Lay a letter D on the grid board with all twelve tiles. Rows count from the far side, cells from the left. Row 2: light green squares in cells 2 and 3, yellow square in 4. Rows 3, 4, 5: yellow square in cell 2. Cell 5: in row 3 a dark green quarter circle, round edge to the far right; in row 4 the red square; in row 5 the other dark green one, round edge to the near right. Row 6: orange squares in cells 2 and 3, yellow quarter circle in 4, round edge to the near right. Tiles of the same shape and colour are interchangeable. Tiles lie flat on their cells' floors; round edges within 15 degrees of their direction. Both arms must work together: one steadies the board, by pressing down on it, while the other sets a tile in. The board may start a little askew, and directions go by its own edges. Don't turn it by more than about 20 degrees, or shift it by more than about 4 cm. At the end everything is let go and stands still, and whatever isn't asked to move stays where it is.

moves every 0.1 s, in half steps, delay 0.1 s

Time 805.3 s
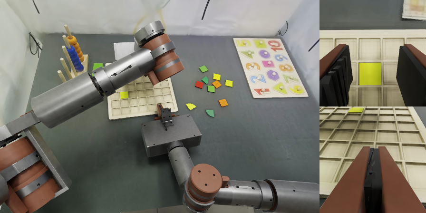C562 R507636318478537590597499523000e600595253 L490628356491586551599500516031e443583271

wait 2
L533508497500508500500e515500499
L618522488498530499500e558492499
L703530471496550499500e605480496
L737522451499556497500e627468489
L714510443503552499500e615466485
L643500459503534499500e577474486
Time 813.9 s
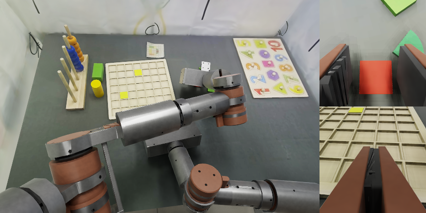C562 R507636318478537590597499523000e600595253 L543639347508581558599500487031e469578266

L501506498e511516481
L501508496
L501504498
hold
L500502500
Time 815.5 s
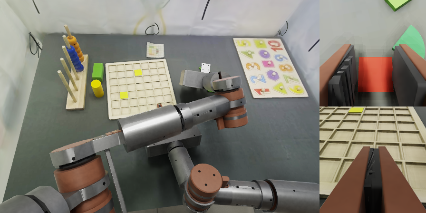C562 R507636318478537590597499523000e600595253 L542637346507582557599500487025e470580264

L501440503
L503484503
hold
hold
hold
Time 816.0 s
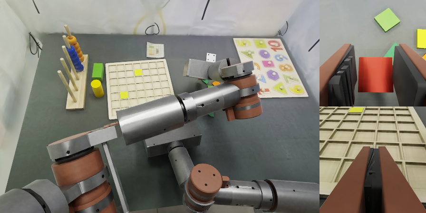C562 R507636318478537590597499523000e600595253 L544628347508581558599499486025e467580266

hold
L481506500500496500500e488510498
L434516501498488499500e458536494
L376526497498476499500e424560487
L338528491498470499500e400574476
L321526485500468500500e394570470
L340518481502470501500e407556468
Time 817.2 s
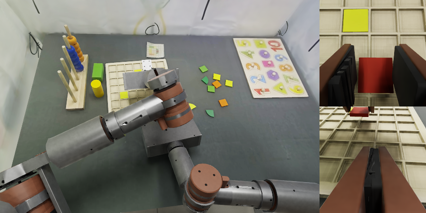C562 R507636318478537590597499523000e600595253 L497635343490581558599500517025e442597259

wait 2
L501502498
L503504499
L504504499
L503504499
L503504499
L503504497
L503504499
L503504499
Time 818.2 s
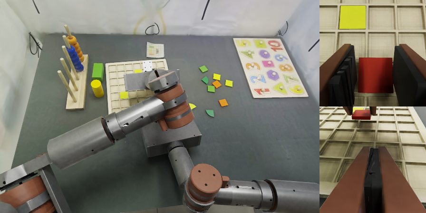C562 R507636318478537590597499523000e600595253 L497636343490581558599499517025e443597258

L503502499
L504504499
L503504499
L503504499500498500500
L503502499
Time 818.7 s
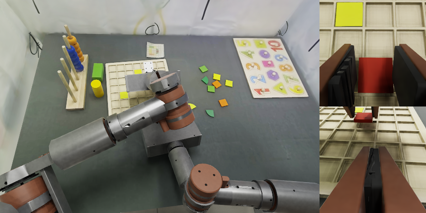C562 R507636318478537590597499523000e600595253 L498636343490581558598499518025e443598258

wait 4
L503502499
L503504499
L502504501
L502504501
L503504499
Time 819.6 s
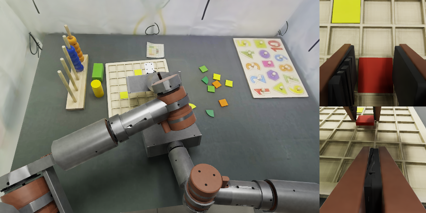C562 R507636318478537590597499523000e600595253 L498637342490581558598499518025e444598258

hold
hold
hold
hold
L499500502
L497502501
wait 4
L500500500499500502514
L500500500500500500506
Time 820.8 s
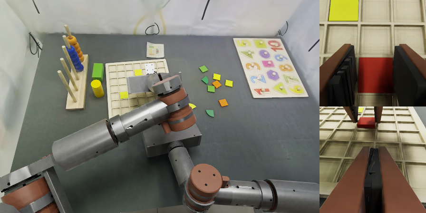C562 R507636318478537590597499523000e600595253 L498638342489581558598500518034e444598258

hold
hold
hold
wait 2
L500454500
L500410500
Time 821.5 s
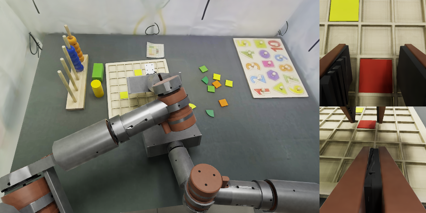C562 R507636318478537590597499523000e600595253 L498635341489581557598500518031e444597258

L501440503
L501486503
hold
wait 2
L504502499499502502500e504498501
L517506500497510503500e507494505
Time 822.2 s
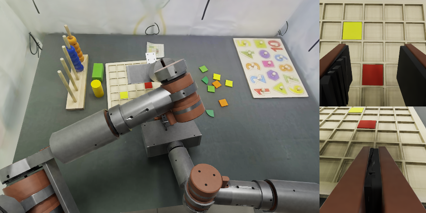C562 R507636318478537590597499523000e600595253 L499627342490581558598500518031e446594261

L532510498492520504500e508492507
L546514497490528505500e514488509
L556516496489534507500e518484510
L566518493487540506500e521482514
L575520490488546504500e521478514
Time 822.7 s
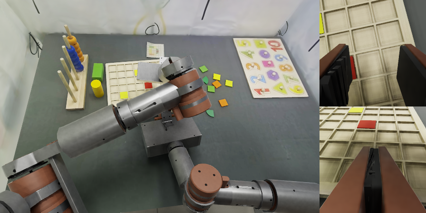C562 R507636318478537590597499523000e600595253 L512632341501586550599505488031e449591263

L581518486488550504500e523476514
L584516483489552502500e526474515
L587512481491554501500e526472515
L584508476492554499500e526470515
L582502476495552496500e527470514
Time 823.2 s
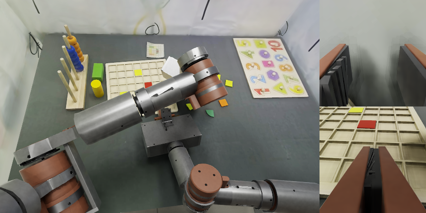C562 R507636318478537590597499523000e600595253 L536636336523591535579503439031e456584267

L580502477498548495500e528470512
L575496479498546495500e530468512
L570490480500542494500e528470512
L566488480501536490500e523474508
L554488485503532491500e518478508
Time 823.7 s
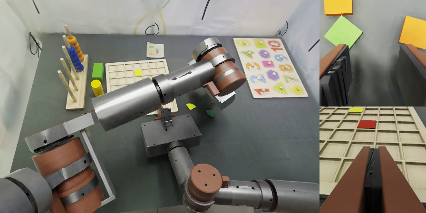C562 R507636318478537590597499523000e600595253 L556635330541589520546499411031e463577270

L544488488505526493500e517478506
L537490492504520495500e515482505
L525492494502514494500e511486504
L516494497501508496500e506492502
L504498499e504496501
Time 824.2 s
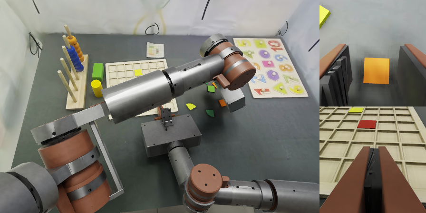C562 R507636318478537590597499523000e600595253 L565633327549586515530499405031e466573271

hold
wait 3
L500512500e503502499
L501534498500504500500e506506494
L501536496500506500500e509506493
L499518497e505502498
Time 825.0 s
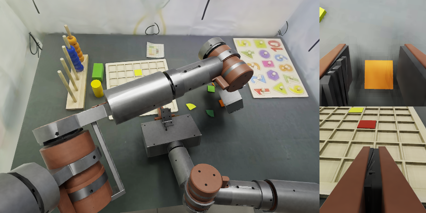C562 R507636318478537590597499523000e600595253 L565637327549586514527500404031e466573271

L500504500
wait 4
L501500498
L501502496
L501504498
L501504498
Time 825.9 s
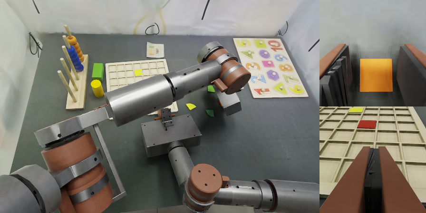C562 R507636318478537590597499523000e600595253 L565638327550586514527500404031e467573270

L500504500
L500506500
L498506499
hold
L500504500
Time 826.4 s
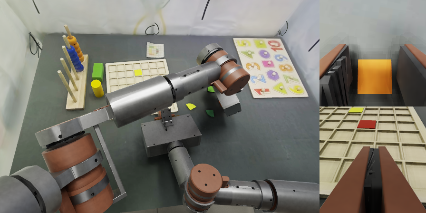C562 R507636318478537590597499523000e600595253 L565639327550586514528499404031e467574270

L500504500
L501504498
hold
L500500500
hold
L498500499
L499498497
hold
L500498500500500500489
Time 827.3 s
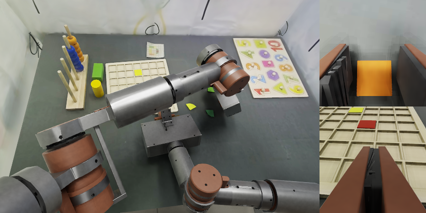C562 R507636318478537590597499523000e600595253 L566639327550585514527500404031e467574270

L500500500500500500489
hold
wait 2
L500482500500500500506
L498464499
L473458499500484500500
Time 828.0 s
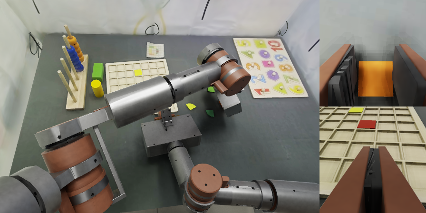C562 R507636318478537590597499523000e600595253 L565636326550586514527499404025e464575270

L448456503500468500500
L442456501503466499500
L438460502502466501500
L441460501500464500500
L443458499501464498500e475528485
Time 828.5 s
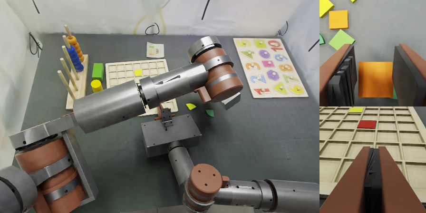C562 R507636318478537590597499523000e600595253 L550623327542586530558500418025e454581270

L441460499500466500500e482526485
L441460499498466499500
L442456501501466498500
L442456501501464498500
L468476500500480500500
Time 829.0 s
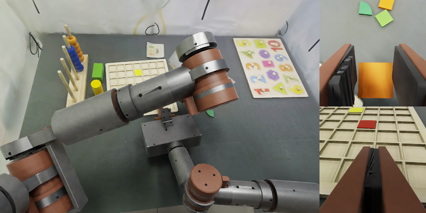C562 R507636318478537590597499523000e600595253 L534612327530586542582500442025e449585268

L496496501
hold
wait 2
L480512504500492500500e492510493
L430542512498466499500e475536474
L371574517494438498500e457560453
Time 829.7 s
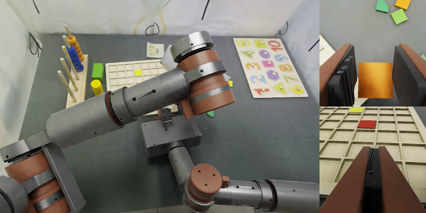C562 R507636318478537590597499523000e600595253 L526615328524586546589500454025e446590265

L330594509496422501500e444574436
L318592494499420502500e443572427
L343570484503432503500e451556434
L400544482501458503500e468534457
L460518493500486500500e485514482
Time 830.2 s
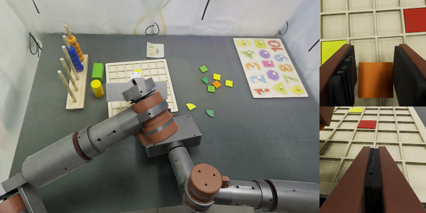C562 R507636318478537590597499523000e600595253 L485635327491586550599501515025e435603252

L492504497
hold
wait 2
L502502501
L504504499
L504504499
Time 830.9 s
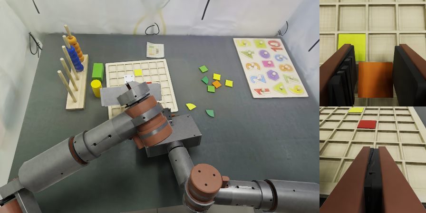C562 R507636318478537590597499523000e600595253 L485635327492586550599500516025e434605250

L503504499500498500500
L503504499
L504504499
L503504499
L503504499
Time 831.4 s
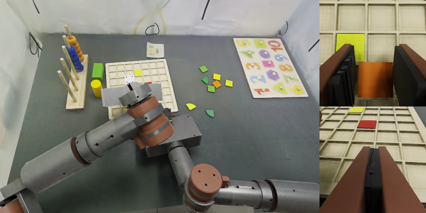C562 R507636318478537590597499523000e600595253 L485636327491586550598500517025e434605250

L504504499
L504504499
L502504501
L503504499
L503504499
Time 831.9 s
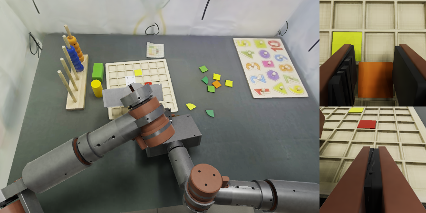C562 R507636318478537590597499523000e600595253 L486637327491586550598500518025e435605249

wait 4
L503502499
L503504499
L503504499
L503504497
hold
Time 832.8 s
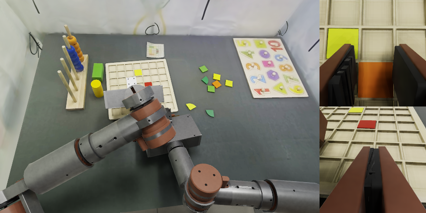C562 R507636318478537590597499523000e600595253 L486638327491586550598500518025e435605249

hold
hold
hold
hold
L499500502
L497502501
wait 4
L500500500500498500514
L500500500500498500506
hold
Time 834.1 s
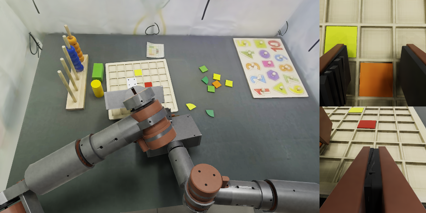C562 R507636318478537590597499523000e600595253 L487638327491586550598500518033e435605249

hold
hold
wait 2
L500460500
L500420500
L503446503
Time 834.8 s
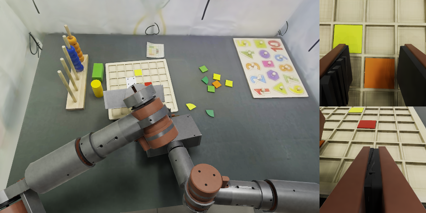C562 R507636318478537590597499523000e600595253 L487631326490586550598500518031e436604250

L503486503
hold
hold
L509502503500504500500e501498503
L532508511497516501500e509492510
L562514522495530502500e519484517
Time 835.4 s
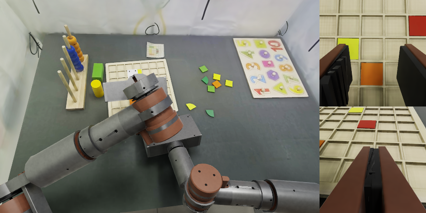C562 R507636318478537590597499523000e600595253 L490630327493586550599500513031e439601254

L588518528495540502500e529476527
L610520530495550502500e533468533
L621522529495556502500e540460537
L627516529496558499500e544454538
L629516525497558497500e546450537
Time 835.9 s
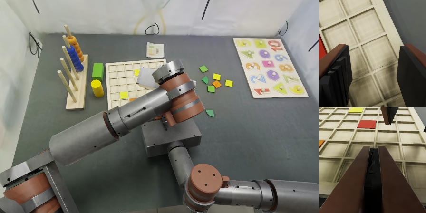C562 R507636318478537590597499523000e600595253 L520636335516589543593501464031e448593261

L625510524499554496500e549446536
L617498523505550493500e548444533
L604490523507544492500e543446530
L589486524508536490500e538448524
L572482525510530491500e534452518
